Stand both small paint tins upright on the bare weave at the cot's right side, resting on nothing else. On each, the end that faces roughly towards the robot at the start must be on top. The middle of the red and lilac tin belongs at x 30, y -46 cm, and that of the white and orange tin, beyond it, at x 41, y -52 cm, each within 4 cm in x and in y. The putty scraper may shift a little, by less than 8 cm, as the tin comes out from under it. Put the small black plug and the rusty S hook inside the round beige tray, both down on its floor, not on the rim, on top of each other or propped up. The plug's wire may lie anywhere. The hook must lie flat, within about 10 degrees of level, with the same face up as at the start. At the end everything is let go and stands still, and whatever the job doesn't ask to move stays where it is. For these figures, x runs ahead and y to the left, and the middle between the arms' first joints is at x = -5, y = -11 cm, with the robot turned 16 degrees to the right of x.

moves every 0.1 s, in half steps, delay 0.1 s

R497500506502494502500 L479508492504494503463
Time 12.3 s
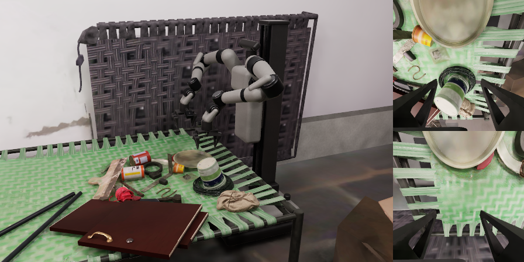C520 R485673738500600499406499466089e516587809 L515673656498600499595502532089e583586621

R490498512501488504500 L456514486508488503463
R486498522503482505500 L436522480509482506476
R481496529505480507500 L435526486513482506500
R481496529507480507500e518460501 L441526489513482506500e467530500
R480496531506478509500e520458500 L440528485511482506500e467530502
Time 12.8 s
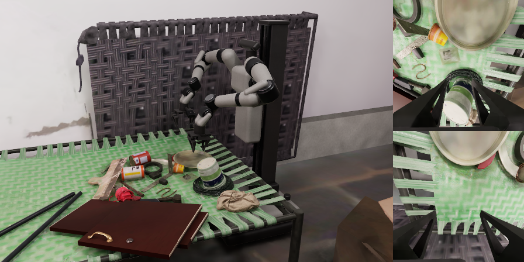C520 R484673741497600500411497454090e519583811 L503676651494600505590503544051e578592620

R469488527504476513500 L432522484511482508500
R467486525504474513500 L427518487513484508500
R474494534506476511500 L437528487513482506500
R479498537506476509500 L439534489513482506500
R478496535506476509500 L437530489513482506500
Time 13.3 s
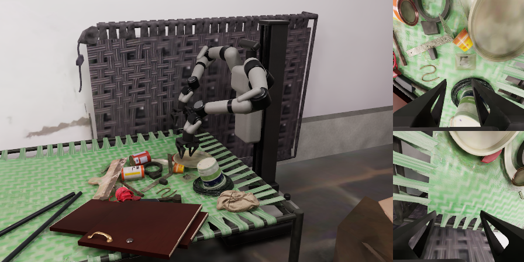C520 R479672747488599502424492436090e524577812 L488681645487599511581504558051e571601621

R476494534506476509500 L439534487513482506500
R476494532504474509500 L438538485513480508500
R476494532504476509500 L443540488513482506500
R478496535506476511500e518480499 L449546489513482506500
R478496535506474511500e518480499 L448548486513482508500
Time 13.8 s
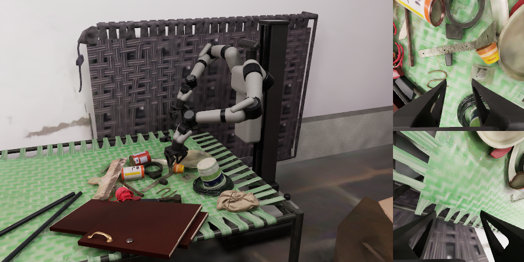C520 R474671753481598502440490420090e529573814 L473689639479596517570502572051e563612625

R474490530504474511500 L454550486511482506500
R464484528504470513500 L476532496508490503500
R468490541508466514500 L489510504
R465490547508464514500 L493498505
R467490545508462514500 L491496503
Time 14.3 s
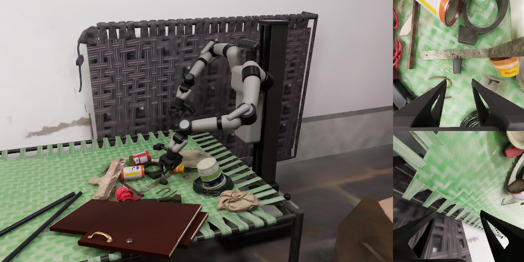C520 R469670761472596500465490407090e533570814 L467697637475595521562499578051e559619628

R467490547507462516500 L493496503
R467490545508464514500 L496498501
R469490545508464514500
R468490543508464514500
R483494529505478507500
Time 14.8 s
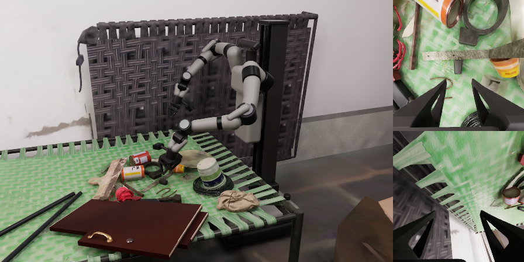C520 R461668771461592493502493400090e535569815 L466697637474594521562500578051e559619628

R483494525505482507500
R483494525505478507500
R482494531505478507500
R488496524503486505500
R493498517504488503500
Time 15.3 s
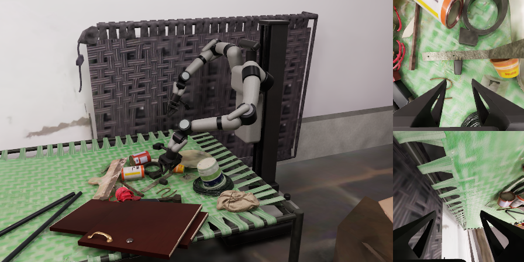C520 R457667775457590488517495402090e536568815 L466697637474594521562500578051e559619628

R493498517504488503500
R491498519503490505500
R493500517504492503500
R493500517504492503500
R493500517504492503500
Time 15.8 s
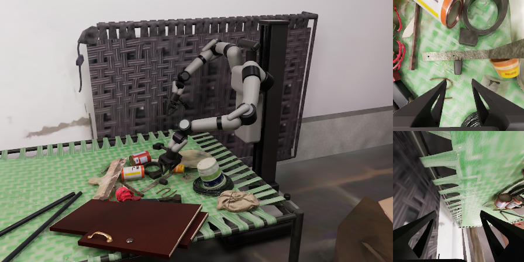C520 R455666778455588486527498404090e536568815 L466697637474594521562500578051e559619628

R495502515504490503500
R498502514502494500500
R498502510
R501502508
R503504507
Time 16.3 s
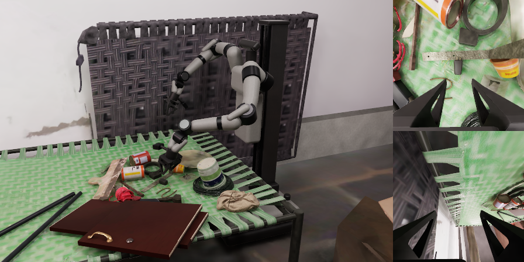C520 R454665779454588484531499405090e536568815 L466697637474594521562500578051e559619628

R503504507
R503504507
R503504507
R501502504
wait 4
L493526505500504500500
L484550509500508500500
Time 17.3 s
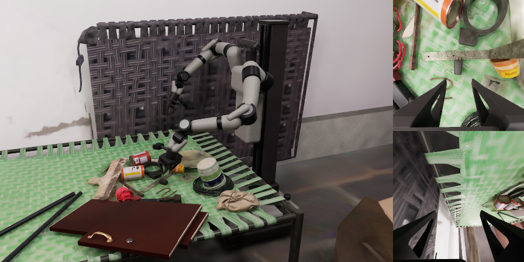C520 R454666780455588485531499405090e536568815 L465697637473594521563501578051e559620629

L485568514503506496500
L489568516503506494500
L491556519503504496500
L491542517
L496528509
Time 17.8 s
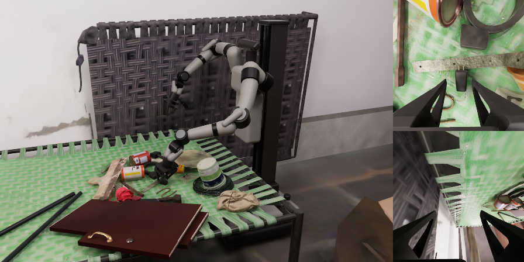C520 R454666780455588485531499405090e536568815 L460710639474594521566502575051e553626635

L499520504
L502510500500500498460
L504506499500500498460
L504504499500500498471
L507504497500500498485
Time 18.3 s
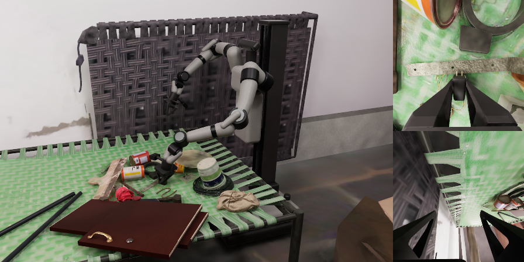C520 R454666780455588485531499405090e536568815 L459713641474594522567501575024e551627637

L507504497500500498485
L506504499500500498485
L508484501
L510464502
L512438500
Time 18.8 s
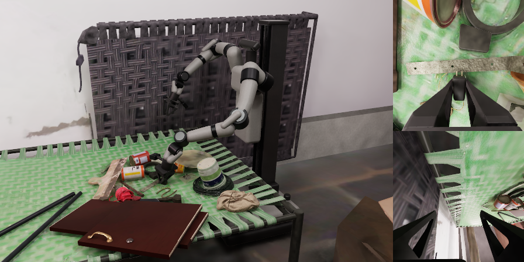C520 R454666780455588485531499405089e536568815 L460711640474594522566501575024e552627636

L512420502
L510410500
L514410499
L513446498
L507480497
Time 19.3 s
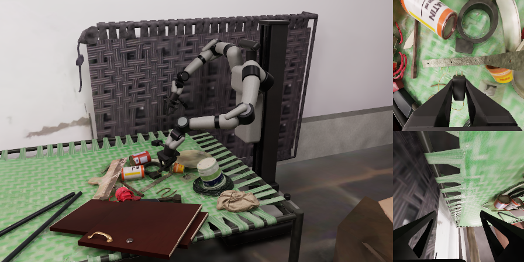C520 R454666780455588485531499405089e536568815 L462691641473594521566502575024e557619629

L504502499
L506504503
L504502501
hold
hold
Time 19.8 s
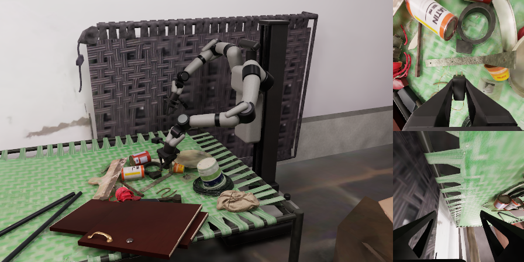C520 R454666780455588485531499405089e536568815 L463691641473594522566502575024e558617628

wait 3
L522492512
L544484526
L554480536500498502490
L557482535
L555484530
L548486537
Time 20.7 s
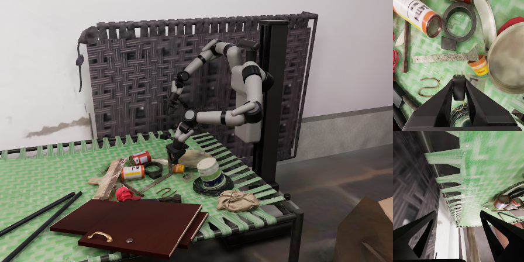C520 R454666780455588485531499405089e536568815 L475688650475594523566499575024e566616625

L547490545498498502490
L544492551
L534500557500498502490
L525506562
L519508564500498502490
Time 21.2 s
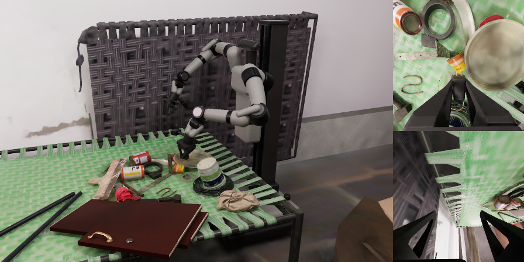C520 R454666780455588485531499405089e536568815 L487688663476595522564499576024e571620624

L513510574
L511516573499498504490
L508514567
L508528558e488530522
L501536541e489518516
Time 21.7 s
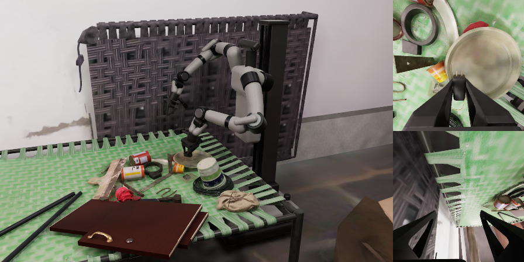C520 R454666780455588485531499405089e536568815 L491692677475594521564500577024e570630629

L498536524
L490524512
L487522504497498506490
L490524500
L493520503
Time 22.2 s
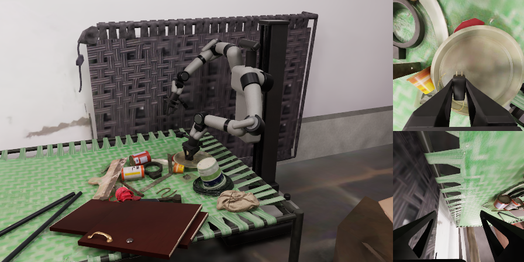C520 R454666780455588485531499405089e536568815 L491699682475594522564499577024e569634632

L492514501e496496499
L490510498e494492499
L492508497
L487502496
L489504496
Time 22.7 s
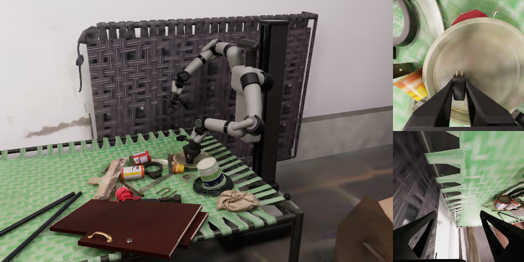C520 R454666780455588485531499405089e536568815 L492704683476594522563498577024e568634632

L490506498
L490504498499500504521
L490500498499500504521
L492498497497500504517
L492496497
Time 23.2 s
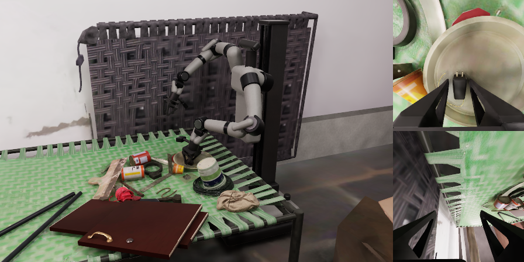C520 R454666780455588485531499405089e536568815 L492705683475594522563499578043e568634633

L492498497
L494498499
L496498499
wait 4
L498480500
L498462500
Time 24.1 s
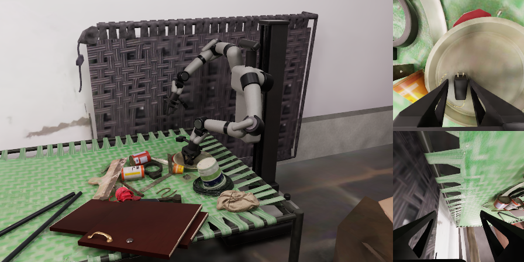C520 R454666780455588485531499405089e536568815 L491705683474594521563500577043e568634633

L498442500502496502500
L495434493503492505500
L482418485506488509540
L479412484510484510540
L450422471510482514532
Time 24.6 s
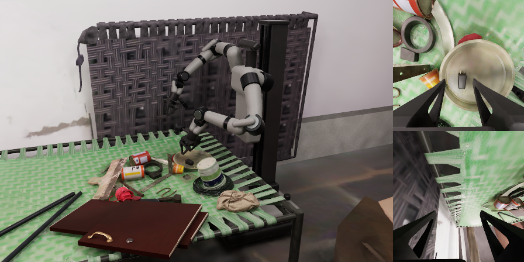C520 R454666780455588485531499405089e536568815 L486685681466591523558501582076e568633631

L433442468510482512512e480486496
L428466469510480510500e473490503
L425472464508478510500
L434480470509480508500
L438494473509478506500
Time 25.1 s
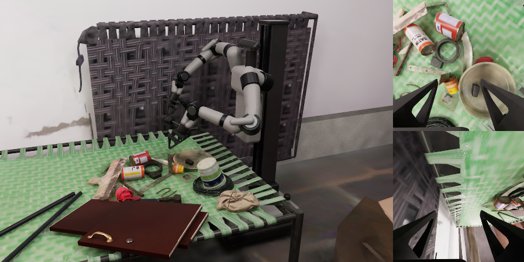C520 R454666780455588485531499405089e536568815 L472677674455586522545500589087e565633632

L432498469509472508500
L449502477507476505500
L452512483510476502500
L447524478512470502500e471550558
L462518483508478501500e481544549
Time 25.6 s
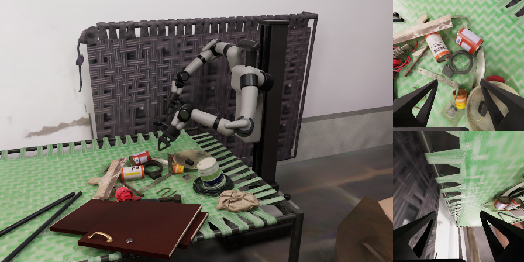C520 R454666780455588485531499405089e536568815 L456677667446582516525498597087e558638639

L469524490508478499500
L462534483511470498500
L471528483508476499500
L472520487506480501500e481526549
L468518484506478501500e478526557
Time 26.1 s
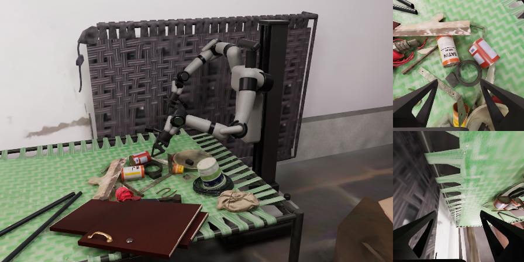C520 R454666780455588485531499405089e536568815 L447681662442581508504493600087e552646651

L471526491510480500500
L486522501508490499500
L485514493504488501500e487512536
L486514487504488499500e484512544
L488518500509490497500
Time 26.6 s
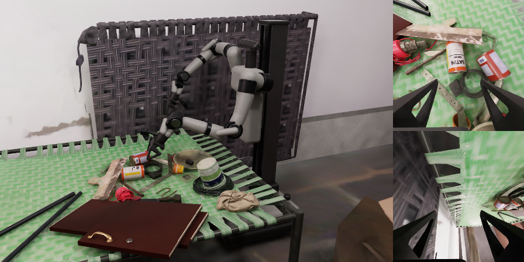C520 R454666780455588485531499405089e536568815 L440684658439580501490491599087e548649660

L491518503506492499500
L494514497504492499500
L496512491504492499500
L496512489502492498500e490506531
L494510491502492500500e489506537
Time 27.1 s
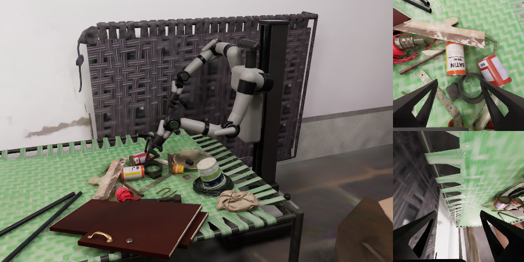C520 R454666780455588485531499405089e536568815 L438686657440580499484488598087e545650666

L495512505506496499500
L499510508
L500508498
L503506496
L502506498
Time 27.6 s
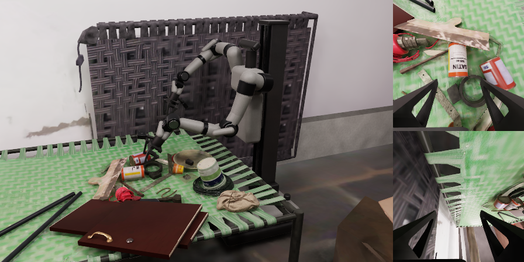C520 R454666780455588485531499405089e536568815 L437688657440580498481488597087e543650670

L502504498
L502504498
L502504498
hold
hold
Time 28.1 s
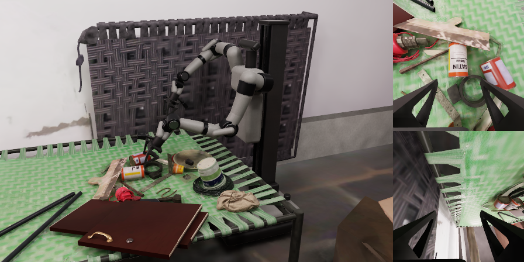C520 R454666780455588485531499405089e536568815 L437688657440580499481487597087e543650670

L488522500493500503500
L475544502485500503500
L469560505481500503500
L463558512481502505500e477488528
L462546505485502505500e470482529
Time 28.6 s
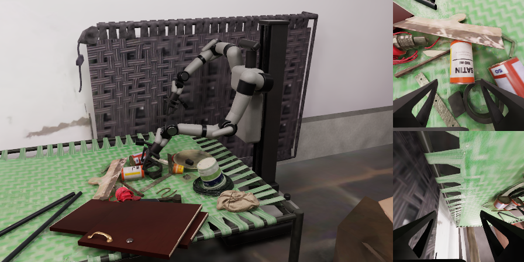C520 R454666780455588485531499405089e536568815 L433698655439578490479496598087e541649671

L463540514495502503500
L471534501
L472524497
L480512500
L485500503
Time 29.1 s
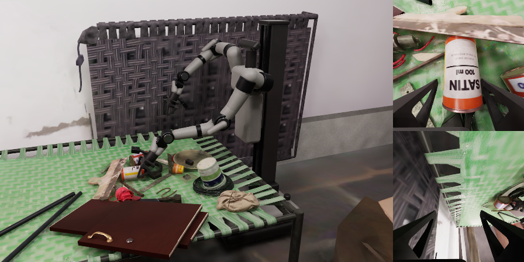C520 R454666780455588485531499405089e536568815 L426709656438577487480501598087e534642674

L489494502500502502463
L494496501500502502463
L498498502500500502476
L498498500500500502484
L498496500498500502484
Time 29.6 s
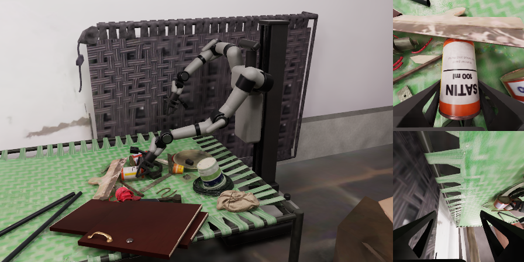C520 R454666780455588485531499405089e536568815 L425709656437577487481500598067e532641675

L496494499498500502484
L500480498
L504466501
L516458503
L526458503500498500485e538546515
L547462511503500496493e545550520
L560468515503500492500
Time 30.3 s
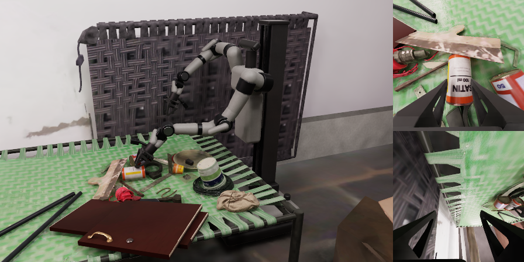C520 R454666780455588485531499405089e536568815 L428696655436575486480500598049e538647675

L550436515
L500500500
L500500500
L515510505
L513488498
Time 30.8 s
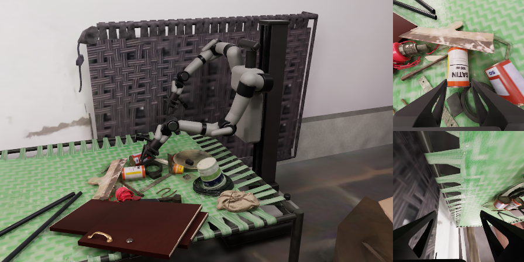C520 R454666780455588485531499405089e536568815 L433692657437576487480500598049e542651677

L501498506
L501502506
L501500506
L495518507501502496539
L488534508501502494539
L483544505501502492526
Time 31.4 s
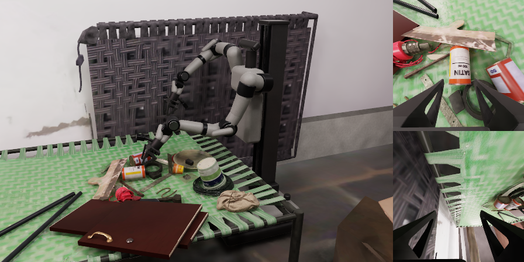C520 R454666780455588485531499405089e536568815 L433693657438577488481500598072e542651676

L479542502501500494506
L479536494
L478534498501502496500
L480530498
L480522496e470470509
